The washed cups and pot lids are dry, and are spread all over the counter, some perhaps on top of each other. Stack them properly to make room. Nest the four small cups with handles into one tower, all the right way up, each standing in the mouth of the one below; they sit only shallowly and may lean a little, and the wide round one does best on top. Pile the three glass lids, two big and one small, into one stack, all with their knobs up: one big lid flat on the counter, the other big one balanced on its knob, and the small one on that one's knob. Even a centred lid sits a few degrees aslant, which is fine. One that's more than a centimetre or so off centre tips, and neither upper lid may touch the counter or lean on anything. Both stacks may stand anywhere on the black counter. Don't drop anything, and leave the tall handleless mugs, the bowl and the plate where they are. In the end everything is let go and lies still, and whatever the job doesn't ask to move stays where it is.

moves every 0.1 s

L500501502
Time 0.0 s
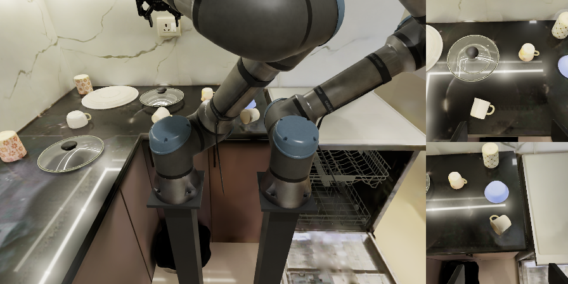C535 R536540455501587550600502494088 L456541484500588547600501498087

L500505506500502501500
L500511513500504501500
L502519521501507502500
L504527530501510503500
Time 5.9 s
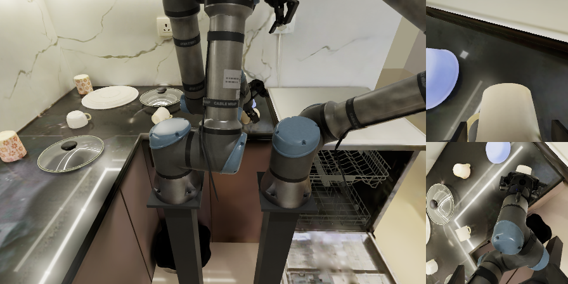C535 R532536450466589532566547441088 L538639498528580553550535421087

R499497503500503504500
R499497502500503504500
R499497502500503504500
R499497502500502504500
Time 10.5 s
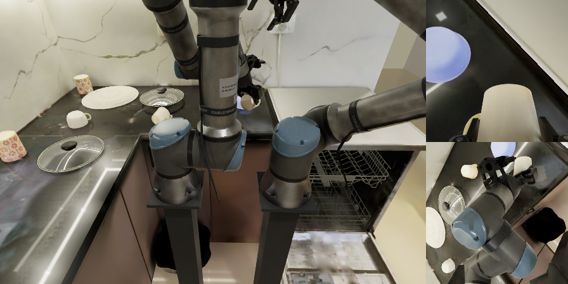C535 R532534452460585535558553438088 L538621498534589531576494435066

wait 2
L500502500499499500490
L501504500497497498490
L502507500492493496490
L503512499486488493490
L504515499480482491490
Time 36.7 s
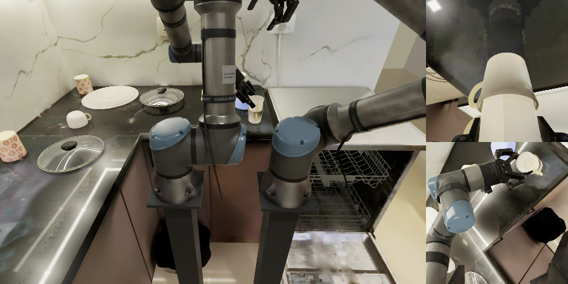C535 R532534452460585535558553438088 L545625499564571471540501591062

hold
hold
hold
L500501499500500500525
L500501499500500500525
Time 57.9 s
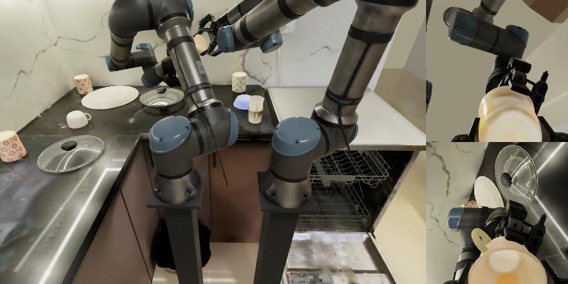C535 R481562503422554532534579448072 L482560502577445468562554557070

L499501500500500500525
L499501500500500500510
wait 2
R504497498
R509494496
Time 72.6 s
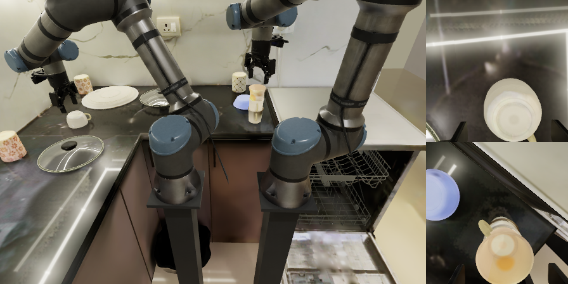C535 R544600500500600500560500420087 L334627497500600500509500600087

R500500500500500500460 L504511506500504501500
L506515508500505501500
R500500500500500500460 L506517506500504500500
R500500500500500500474 L505518505500503500500
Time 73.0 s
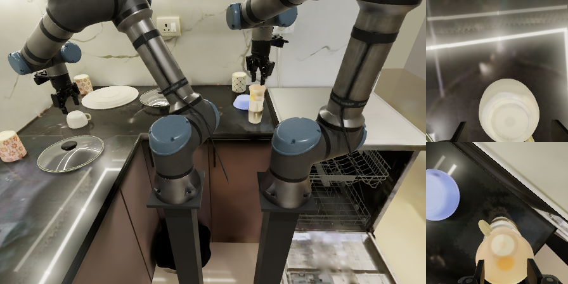C535 R544600500500600500560500420048 L334629498499600500512500599087

R500500500500500500489 L503517503
R500500500500500500491 L503516502
R500500500500500500495 L502515501
L502514501
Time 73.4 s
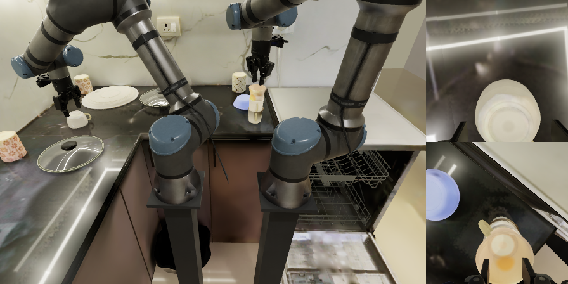C535 R544600500500600500560500420038 L335632499499600500513500599087

L502513500
L502512500
L502512500
L502511500
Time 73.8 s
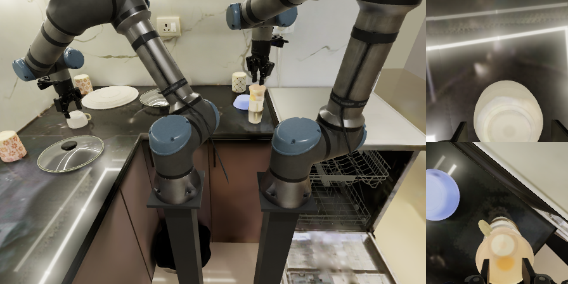C535 R544600500500600500560500420038 L335635499499600500513500599087

L502510500
L501510500
L501509500
L501508500
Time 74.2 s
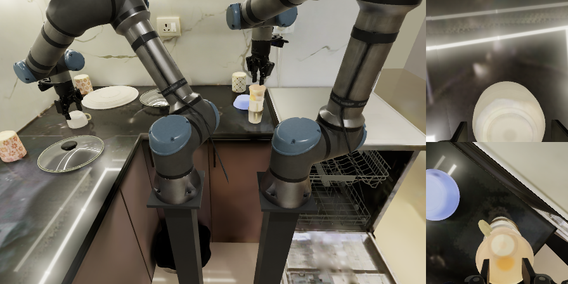C535 R544600500500600500560500420038 L335637499499600500513500599087

L502507500
L502507500
L502507500
L502507500
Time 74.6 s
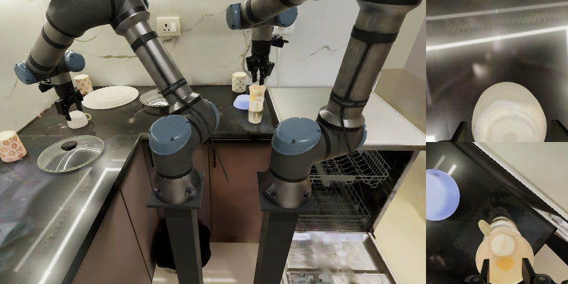C535 R544600500500600500560500420038 L335638499499600500513500599087

L502507500
L502507500
L501507500
L501507500
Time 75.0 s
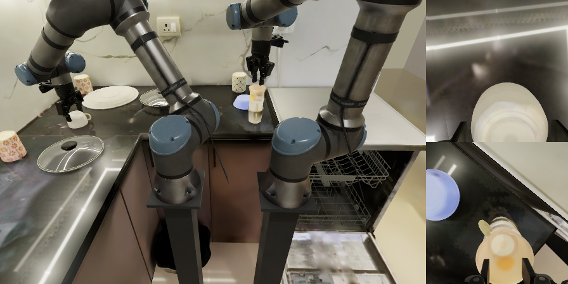C535 R544600500500600500560500420038 L335639499499600500514500599087

L501507500
L502507500
L502506500
L502505500
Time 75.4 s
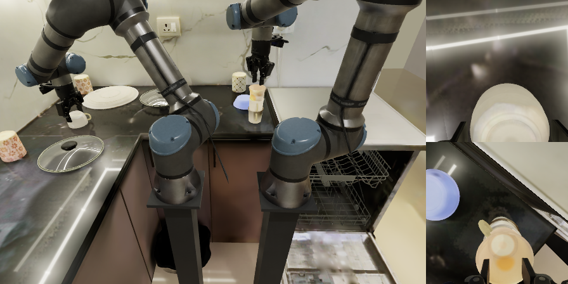C535 R544600500500600500560500420038 L335640499499600500514500599087

L502504500
L502503500
L501503500
L501502500
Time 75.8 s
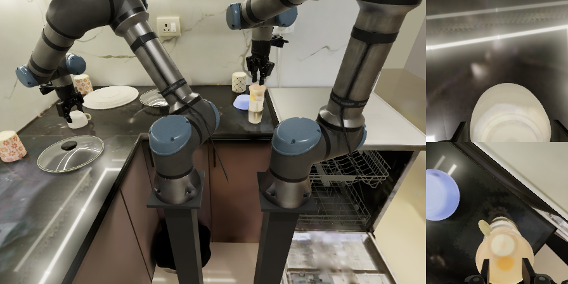C535 R544600500500600500560500420038 L335640499499600500514500599087

hold
hold
hold
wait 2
L500499500500500500460
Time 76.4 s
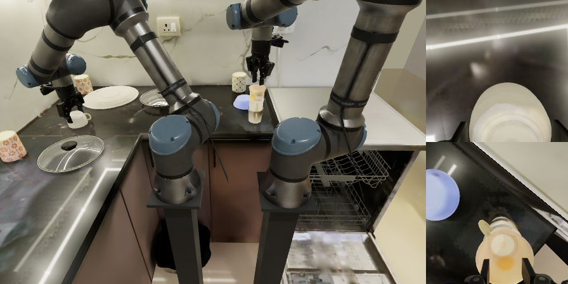C535 R544600500500600500560500420038 L335641499499600500514500599087

L500499500500500500460
L500499500500500500460
hold
L500499500500500500460
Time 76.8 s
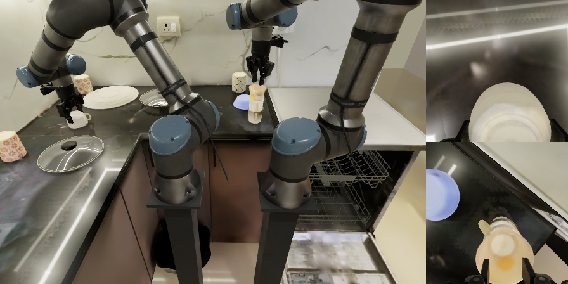C535 R544600500500600500560500420038 L335641499500600500514500599081

L500499500500500500460
L500499500500500500460
L500498500
L500495500
L499491501
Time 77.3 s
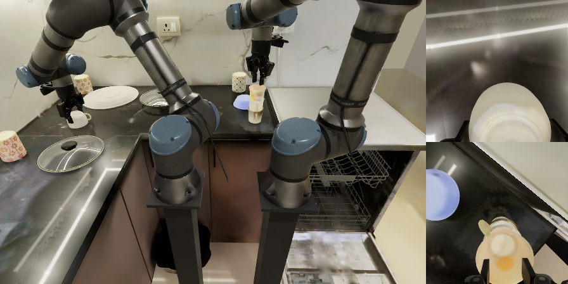C535 R544600500500600500560500420038 L335640499500600500514500599081

L499487501
L499485501
L499484501
L499483500
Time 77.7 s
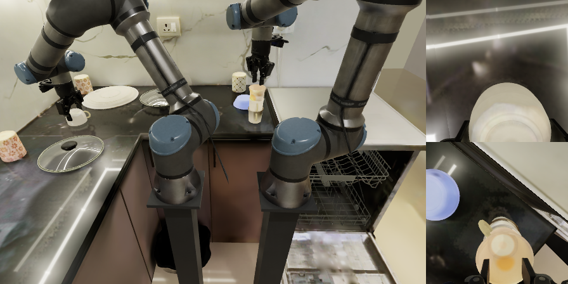C535 R544600500500600500560500420038 L335637499500600500514500599081

L500483500499505495490
L501483500497509489490
L501483500496514484490
L501484499495516480490
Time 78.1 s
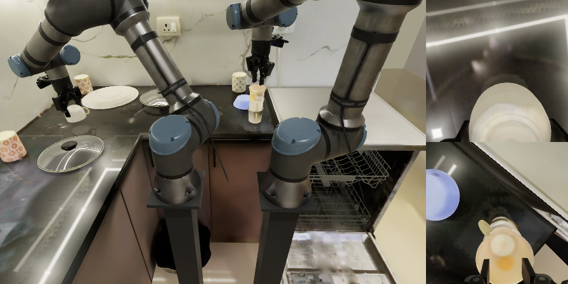C535 R544600500500600500560500420038 L336633499507600498520501598081

L501489499496513484490
L500492499497509489490
L500496499499505493490
L500499499499503497490
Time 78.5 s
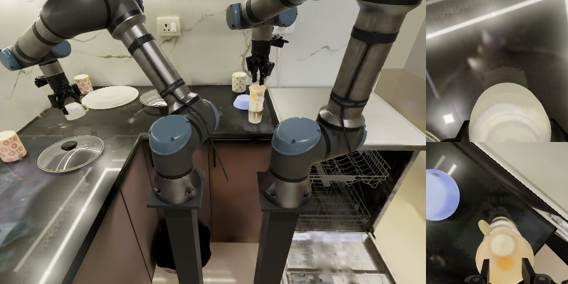C535 R544600500500600500560500420038 L336630499517598494529501596081

hold
hold
L499502499
hold
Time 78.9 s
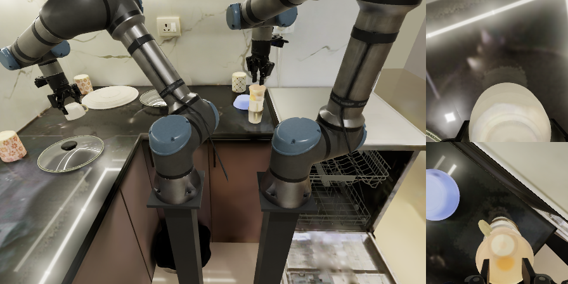C535 R544600500500600500560500420038 L336630499518598494530501595081

hold
hold
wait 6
L504500501500500499490
L513502502500502496490
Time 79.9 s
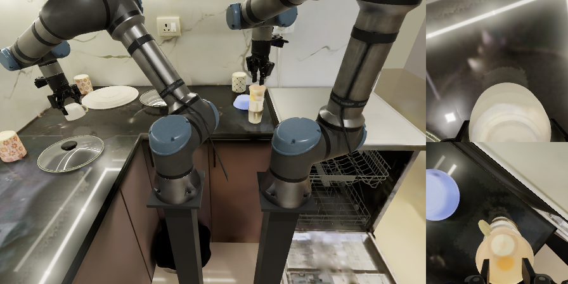C535 R544600500500600500560500420038 L336631499518598494530501595081

L528504504499505492490
L547507506499510486490
L567508508498514481490
L586508508497518475490
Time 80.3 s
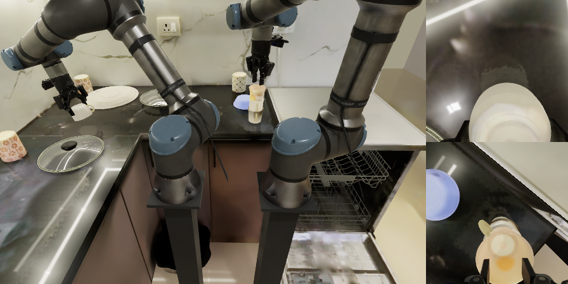C535 R544600500500600500560500420038 L345632500527596491536498593081

L604507507497521470490
L620502505496523465490
L633495502496524460490
L606494500497519468490
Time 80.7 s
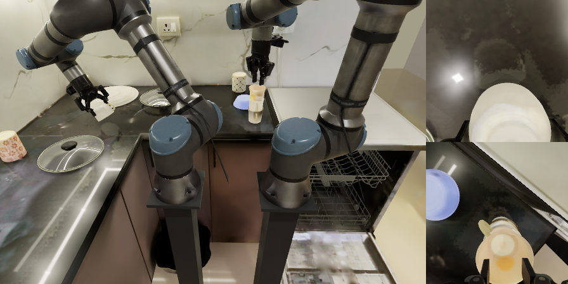C535 R544600500500600500560500420038 L372633502549585482551489586081

L612486497497519465490
L619477493497519462490
L632466490496520457490
L606470491497515465490
